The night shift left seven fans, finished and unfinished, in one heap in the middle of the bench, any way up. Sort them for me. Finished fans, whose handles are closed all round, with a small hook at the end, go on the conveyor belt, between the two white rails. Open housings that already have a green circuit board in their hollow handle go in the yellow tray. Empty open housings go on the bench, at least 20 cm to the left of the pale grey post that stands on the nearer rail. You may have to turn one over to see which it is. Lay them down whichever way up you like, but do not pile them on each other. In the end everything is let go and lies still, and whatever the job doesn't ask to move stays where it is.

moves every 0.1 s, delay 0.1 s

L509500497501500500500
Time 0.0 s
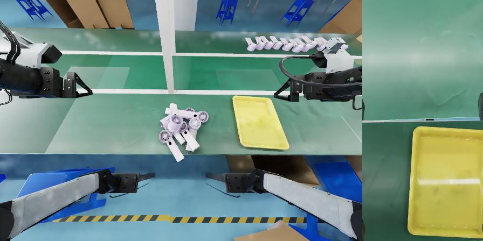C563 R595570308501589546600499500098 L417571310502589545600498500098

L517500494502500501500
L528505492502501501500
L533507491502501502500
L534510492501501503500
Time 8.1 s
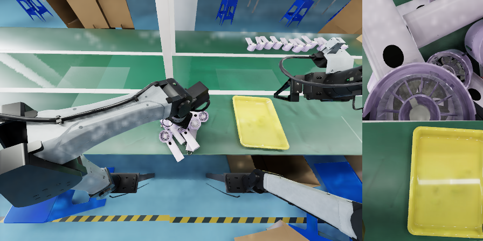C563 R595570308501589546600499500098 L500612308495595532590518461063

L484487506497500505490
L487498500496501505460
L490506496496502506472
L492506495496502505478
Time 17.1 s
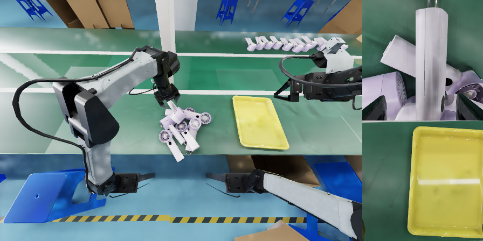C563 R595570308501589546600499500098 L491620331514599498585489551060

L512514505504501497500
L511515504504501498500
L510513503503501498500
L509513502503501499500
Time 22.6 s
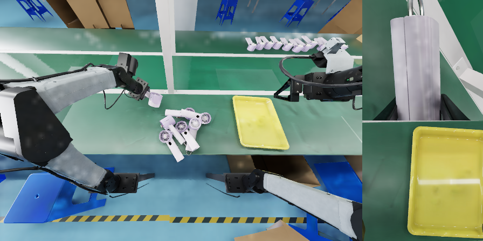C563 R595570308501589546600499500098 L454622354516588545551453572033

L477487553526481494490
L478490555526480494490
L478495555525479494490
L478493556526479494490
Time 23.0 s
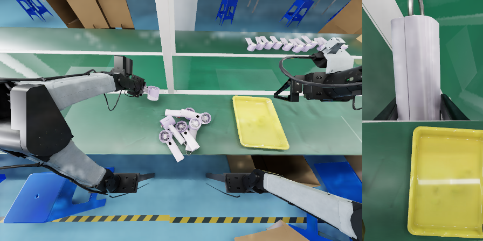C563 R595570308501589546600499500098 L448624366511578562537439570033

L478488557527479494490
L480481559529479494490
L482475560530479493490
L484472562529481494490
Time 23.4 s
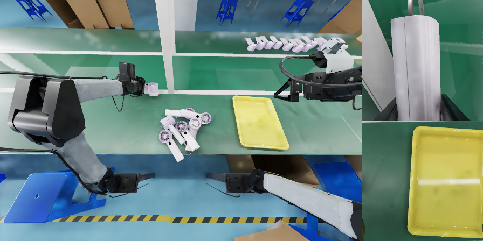C563 R595570308501589546600499500098 L443630377501568573522429567033

L485469563528482494490
R493500495501500500481 L487470560525486495490
R485501490503500500481 L488474555521489496490
R476507486502499499490 L490478548517492497490
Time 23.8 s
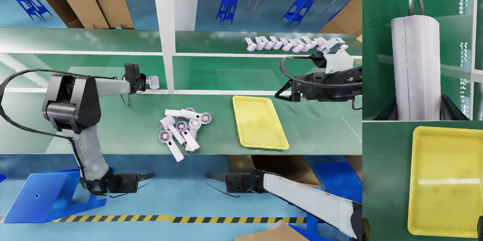C563 R595570308501589546600499500085 L440632393493557582511419557033

R470509484502498499500 L491481543514494498490
R469512486501498499500 L493485536512496498490
R470515488500498500500 L494489530510497499490
R471517488499498500500 L495493521508497499490
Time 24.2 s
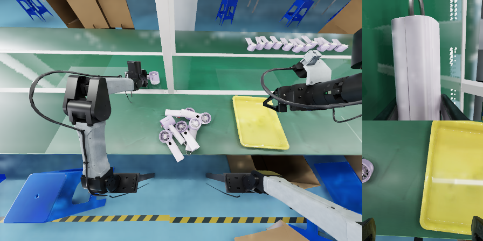C563 R583574302498589545600499508080 L439633403491552585508415553033

R471516488499497500500 L495496515507497499490
R471516488499497499500 L496496510507497499490
R471516489499497499500 L496498509507498499490
R471516489499497499500 L496500507506498500490
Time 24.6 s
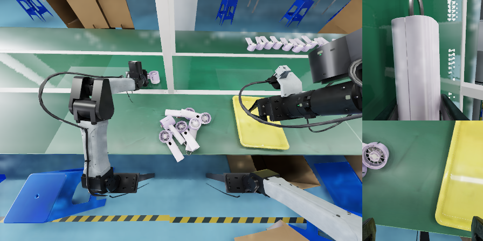C563 R572581298494591540599499517080 L439634406490551586507415552033

R471516489498498500500 L496503504504498500490
R471517490498498500500 L496503504504498500490
R471518490498498499500 L496503503504498500490
R471520491497498499500 L496503503504498500537
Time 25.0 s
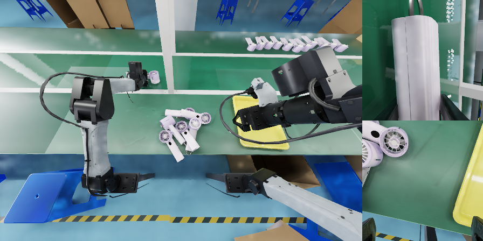C563 R560587293491593536597500525080 L439634406490550586507414551032

R470522493496498498500 L496503503504498500537
R470522493496498498500 L496503503503498500531
R469522492497497498500 L496502503503498500500
R469520490497496499500 L497498499503498500500
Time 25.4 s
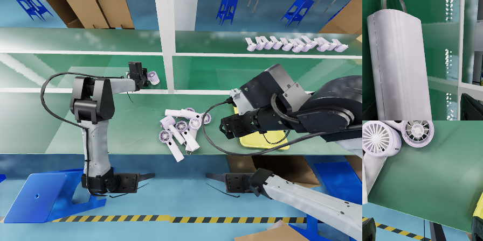C563 R549594290490595530594500533080 L439634406491549587507414550068

R469520490498496499500 L497493496503498500500
R468520490498496499500 L498484491504498500500
R468521490497496499500 L499475485504498500500
R468520490498497499500 L500463479503498500500
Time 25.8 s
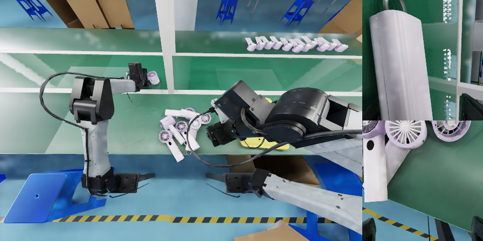C563 R538600285488596525591501541080 L439634405490548587506413549068

R468520490498497499500 L501451478505498500500
R478514493 L501451487507498500500
R480514494499500500500 L502441495509498499500
R481513494499501500500 L502441500509498499500
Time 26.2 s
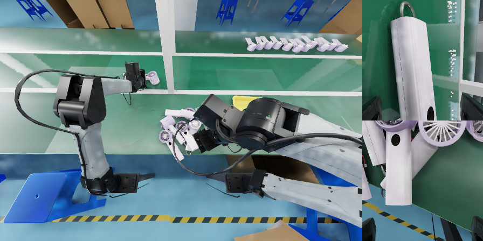C563 R529605282488597521589501546080 L438629398490551585507415552068

R483513493 L501449499507498499500
R485512493 L501449502507498499500
R488510495 L501449505507498499500
R490509496500501499500 L501448507508499499500
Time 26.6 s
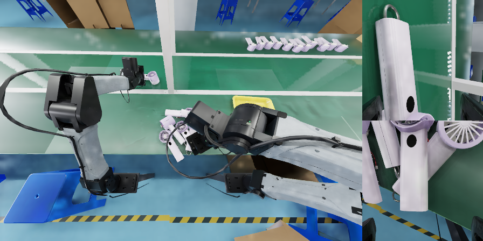C563 R523608280487597520588502547080 L438624397489551585506415552068

R493508498 L501449507509499499500
R497505499 L501457505509499500500
R500503500 L501464505508499500500
R501502500 L501470504507499500500
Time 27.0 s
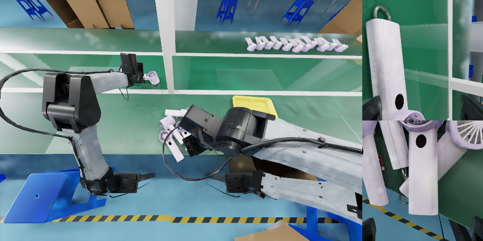C563 R520610279486597519588503547080 L438620398489552585506415553068

R501502500 L501472505507499500500
R502502500 L501474505507499500500
R502502500 L501473505507499500500
R502502500 L501473506508499500500
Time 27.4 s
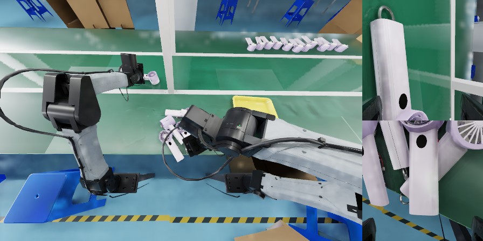C563 R520610279486597520588503547080 L438621397489553584507416554068

R502502500 L501473506508499500500
R502502500 L501472506508499500500
R502502500 L501472506508499500500
R502502500 L501472506508499500500
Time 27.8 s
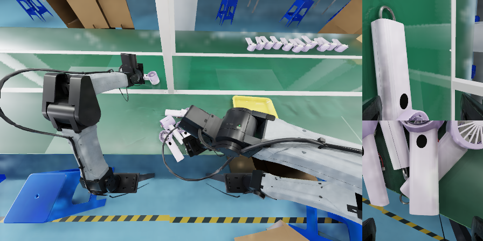C563 R520610279486597520588503547080 L438621397489553584507416554068

R502502500 L501472506508499500500
R502502500 L501472506508499500500
R502501500 L501473506508499499500
L501473506508499499500
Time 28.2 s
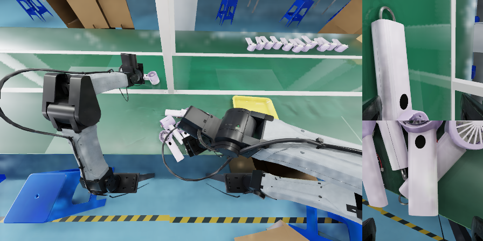C563 R520610279487597520589502546080 L438621397489553584507416554068

R502501500 L501475505507499499500
R501501499 L500480504506499499500
R502501499 L500484504505499499500
L501485503504499499500
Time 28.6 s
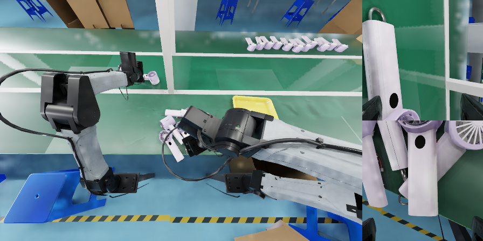C563 R520610279487597521589502546080 L438618398488551585506415552068

L501486503504500499500
L501486503504500499500
L501487503504500499500
L501487503504500499500
L501487503504500499500
L501487503504500499500
L501487503504500499500
L501488502504500499500
L501489502
L500493501
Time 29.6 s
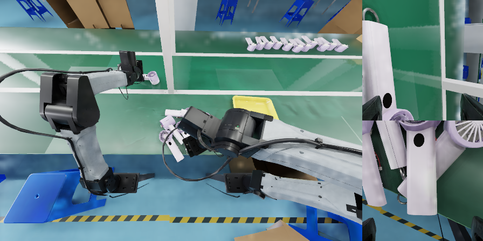C563 R520611279488597520589501546080 L438616398488548587506413549068

L500498500
hold
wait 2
R498507502
R497514502
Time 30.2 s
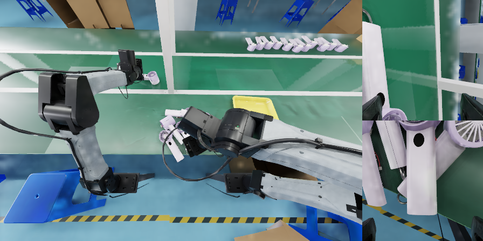C563 R521611279488597520589501546080 L438614399489547588506412548068

R494524505
R491528507
R489529509
R488526510502499503500
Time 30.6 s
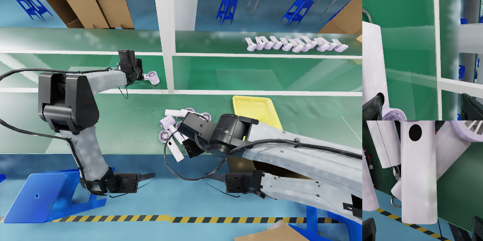C563 R521618279491598519589500546080 L438614399489547588506412548068

R487522511503499504500
R488519511503499504500
R489516511502500503500
R491514511502500503500
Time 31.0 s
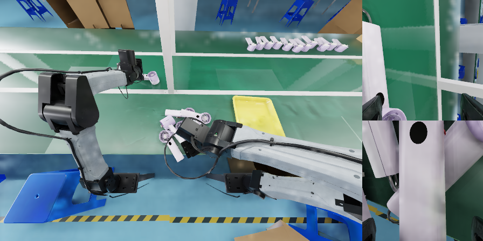C563 R519626280490598519588500547080 L438614399489547588506412548068

R492511510502500503500 L500502500
R494509508
R494505506
R495503506
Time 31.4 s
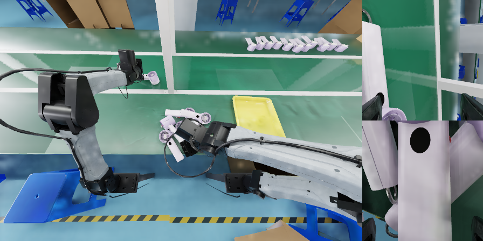C563 R518630281489597520588501547080 L438614399489547588506412548068

R496502505501500501460
R497502504501500501460
R498502504500500500460
R498502504500500500460
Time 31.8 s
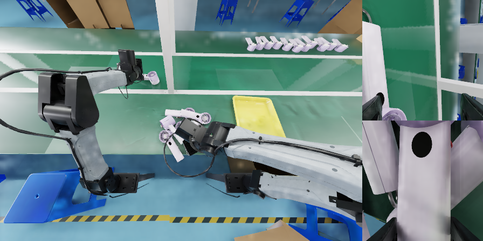C563 R518630282488597520588501547043 L438614399489547588506412548068

R498502504500500500460
R498502504500500500460
R498502504
R497496504501500501490
R496491505
R495482505502500503490
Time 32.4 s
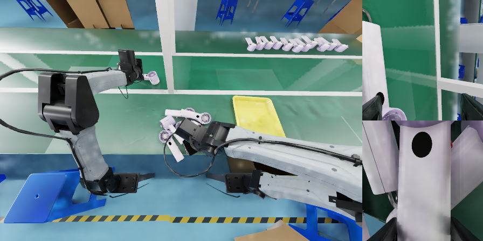C563 R518630282488597520588501548042 L438614399489547588506412548068

R493473506502501504490
R493461505503501505490
R493450504503500506490
R496446502503500506490
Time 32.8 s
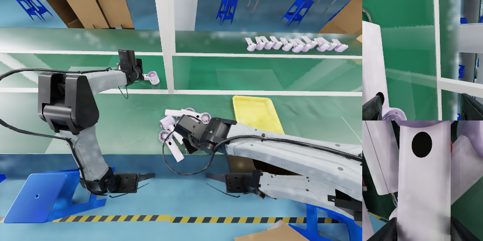C563 R517626283489597520588500547042 L438614399489547588506412548068

R499443500503500505490
R501447498502500504490
R503452497502500503490
R505469496501500502490
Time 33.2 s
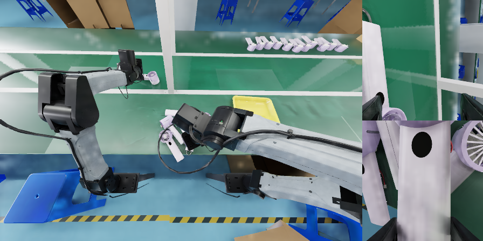C563 R515613284486597522588502547042 L438614399489547588506412548068

R505482495500500501490
R505490496500500500490
R502493497
R500494498501500501490
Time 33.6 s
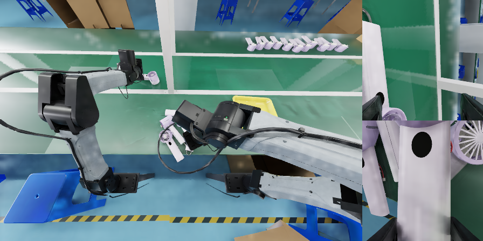C563 R517610283489597520588500547042 L438614399489547588506412548068

R499494499
R499494499
R499494499
R498494499
R498493499
R499494500
R499494500
R499494500
R498493500
R498493500
R498494500
R498493500
R498493500
R499485501502500504490
R500476503503501505490
R510469504504501506490
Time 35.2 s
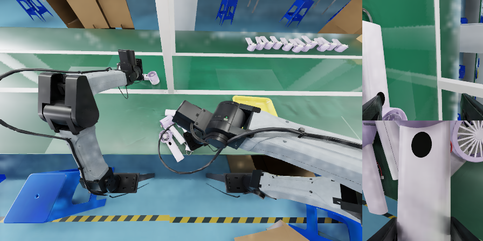C563 R518610283490598519588499547042 L438614399489547588506412548068

R519463506505502507490
R532468507505504507490
R538475506505504507490
R542488505505505506490
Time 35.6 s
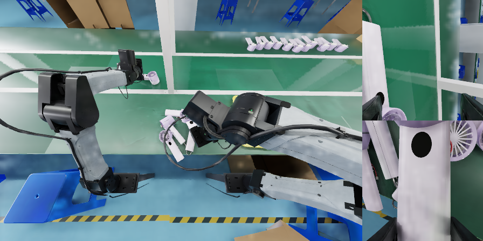C563 R524603285487596523590502543042 L438614399489547588506412548068

R543496504504506505490
R539499505505506506490
R535498507506506507490
R533498508507505508490 L503496492500500500494
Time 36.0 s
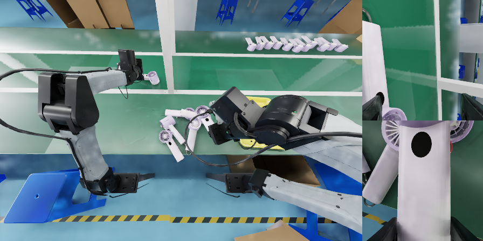C563 R540604287488595527594502534042 L438614399489547588506412548068

R531499510508505509490 L507491484501500500494
R531501511509505509490 L511489471501501500500
R529501511509505509490 L515484462502502500500
R528502512509504509490 L517479459503503501500
